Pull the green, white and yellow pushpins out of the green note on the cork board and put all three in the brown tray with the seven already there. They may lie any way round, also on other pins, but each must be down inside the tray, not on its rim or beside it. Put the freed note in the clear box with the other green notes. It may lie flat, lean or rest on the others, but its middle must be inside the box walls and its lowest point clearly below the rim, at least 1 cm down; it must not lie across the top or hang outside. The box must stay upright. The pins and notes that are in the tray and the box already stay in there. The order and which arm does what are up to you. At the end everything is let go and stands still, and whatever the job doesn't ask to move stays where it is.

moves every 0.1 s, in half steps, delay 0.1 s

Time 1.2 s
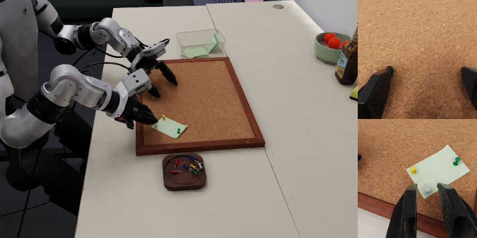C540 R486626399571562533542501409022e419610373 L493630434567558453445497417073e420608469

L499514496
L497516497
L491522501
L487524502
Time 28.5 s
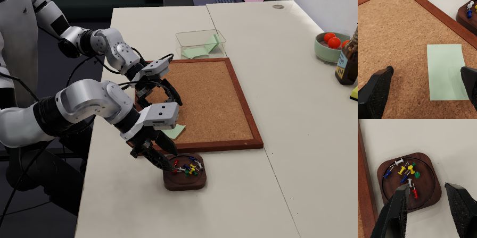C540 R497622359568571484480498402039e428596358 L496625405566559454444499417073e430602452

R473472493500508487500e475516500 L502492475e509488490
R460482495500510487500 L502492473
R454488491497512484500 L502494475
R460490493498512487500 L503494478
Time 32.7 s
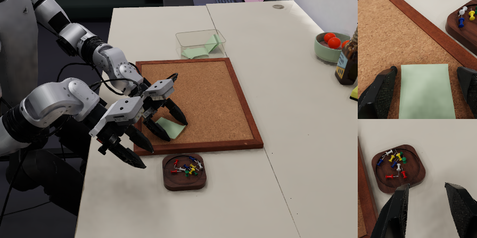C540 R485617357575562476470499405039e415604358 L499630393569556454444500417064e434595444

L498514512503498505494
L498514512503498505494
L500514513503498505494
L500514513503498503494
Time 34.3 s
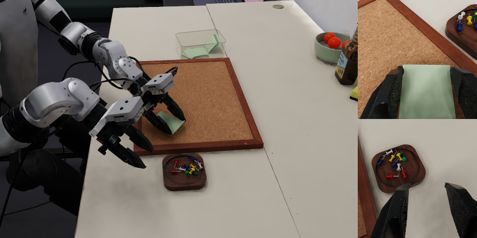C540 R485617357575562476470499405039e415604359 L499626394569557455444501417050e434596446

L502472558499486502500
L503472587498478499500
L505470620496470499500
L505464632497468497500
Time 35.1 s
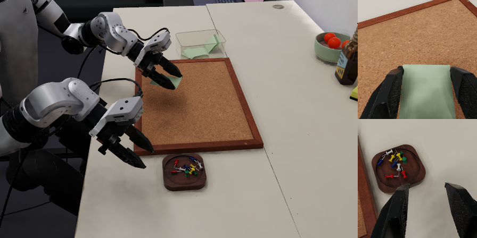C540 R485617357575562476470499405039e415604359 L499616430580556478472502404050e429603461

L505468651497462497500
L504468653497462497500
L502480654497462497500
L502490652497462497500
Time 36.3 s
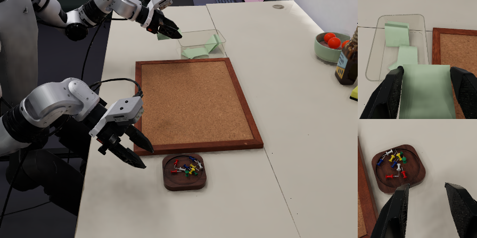C540 R485617357575562476470499405039e415604359 L500610484584552516519499402050e423602479

L499500516
L499498515
L499498515
L499500515
L499500515
L499500515
L499498515
L499498515
L499498510
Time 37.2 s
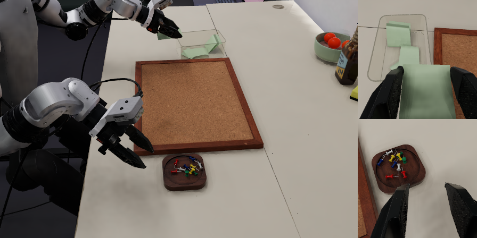C540 R485617357575562476470499405039e415604359 L500611485584553516519499402050e423602479

L499498508
L499498508
L499498508
L500500506
L499500508
L499500508
L499500508
L499500508
L499500508
L498500506
L498498506
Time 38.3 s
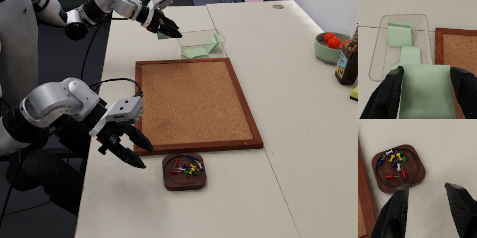C540 R485617357575562476470499405039e415604359 L500611486583553516520499402050e423601480

L499498504
L501498504
hold
L506500508
L511500512
L534504526500496500500
L551508536
L567514552501496504500
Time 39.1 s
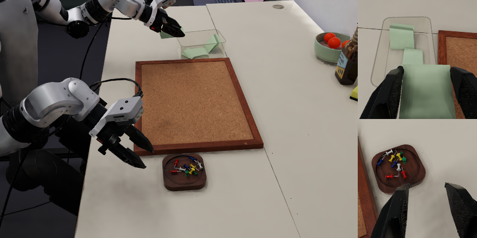C540 R485617357575562476470499405039e415604359 L503611488583552517521499402050e425599480

L575520561500496506500
L562542554500496506500
L544568546500494506500
L520570528
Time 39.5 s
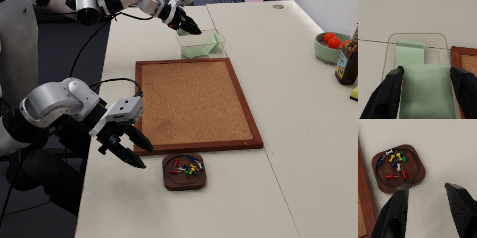C540 R485617357575562476470499405039e415604359 L516614497582554518523498403050e434590480

L509558511
L501534504
L504512501
L507496498
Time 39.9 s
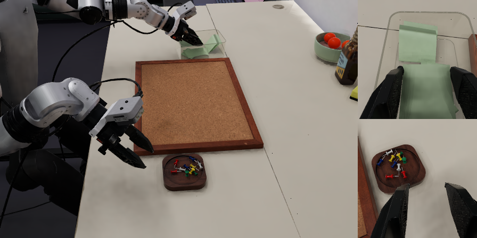C540 R485617357575562476470499405039e415604359 L517625499580556520525499403050e437588477

L505496497
L506494496501502498514
L506492496501502498507
L503492497
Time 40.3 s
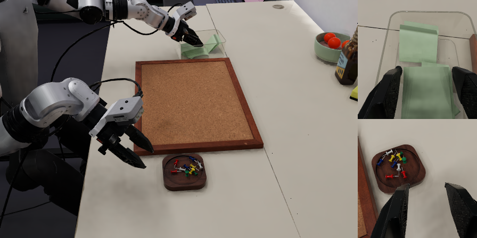C540 R485617357575562476470499405039e415604359 L517625499581556520525498403057e437587477

L503492497
L505492497
L504494499
L503494499
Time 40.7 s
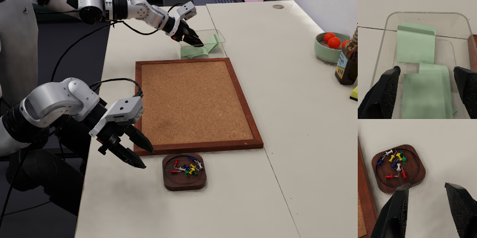C540 R485617357575562476470499405039e415604359 L517625499581556519524498403058e437587477

L505484497
L505472497
L499448497
L494422500
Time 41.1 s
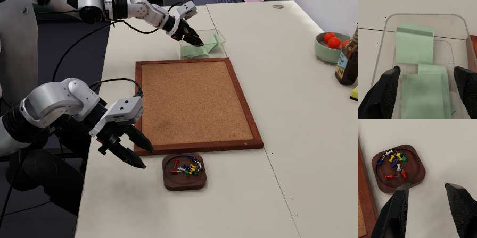C540 R485617357575562476470499405039e415604359 L517623499581556519524499403058e436588478

L468418489500502500500
L445426482
L438442477
L446446478
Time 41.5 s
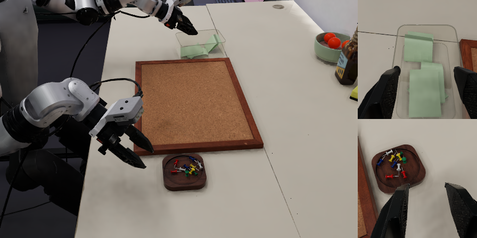C540 R485617357575562476470499405039e415604359 L510613498580557520524500403058e432591482

L464464488
L479474493
L492488497
L496494499
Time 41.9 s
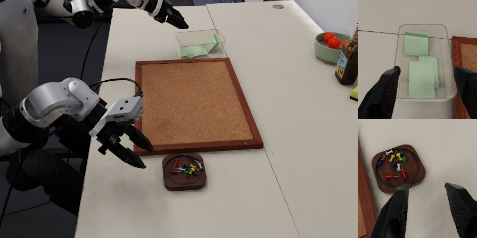C540 R485617357575562476470499405039e415604359 L504607496581556519523500403058e428594484

hold
hold
hold
hold
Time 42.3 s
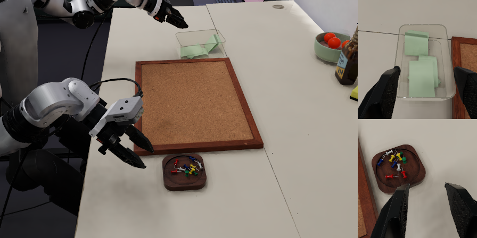C540 R485617357575562476470499405039e415604359 L504607496581556519523500403058e428594484

hold
hold
hold
hold
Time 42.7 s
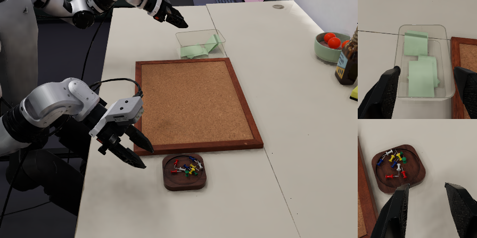C540 R485617357575562476470499405039e415604359 L504607496581556519523499403058e428594484

hold
hold
hold
hold
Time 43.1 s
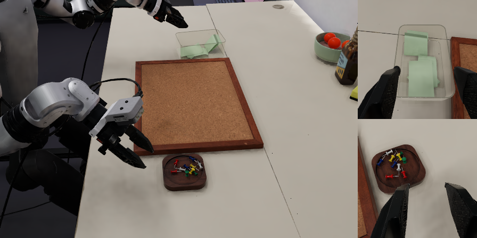C540 R485617357575562476470499405039e415604359 L504607496581556519523499403058e428594484

hold
hold
hold
hold
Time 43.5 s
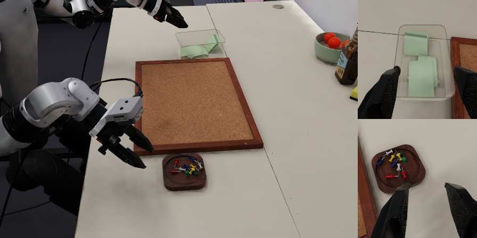C540 R485617357575562476470499405039e415604359 L504607496581556519523499403058e428594484

hold
hold
hold
hold
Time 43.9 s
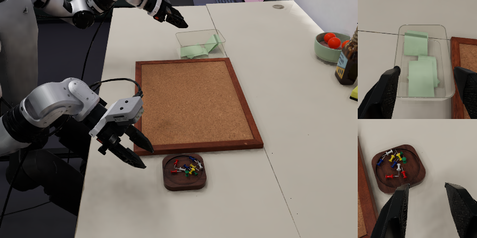C540 R485617357575562476470499405039e415604359 L504607496581556519523499403058e428594484

done
